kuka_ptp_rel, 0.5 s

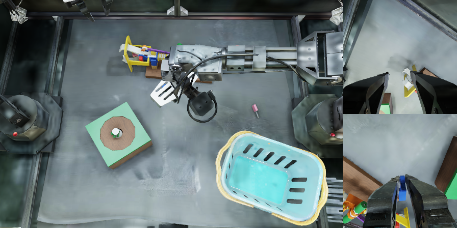R joints -7 23 -11 1 78 -139, 56 0 122, -1 -1 -100, -68 73 0, 6. L joints 51 4 2 0 84 -70, 284 229 191, -2 0 -100, 51 -86 -1, 36. Camera -248 -5 862, 32 2 -95, 2 -100 -2

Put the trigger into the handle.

R: PTP_REL {A1 -0.02, A2 0.11, A3 -0.26, A4 0.16, A5 0.41, A6 -0.13}
R: GRIP(0.0)
L: PTP_REL {A1 -6.00, A2 0.98, A3 -0.84, A4 -7.52, A5 -1.66, A6 -8.66}
L: GRIP(36.1)
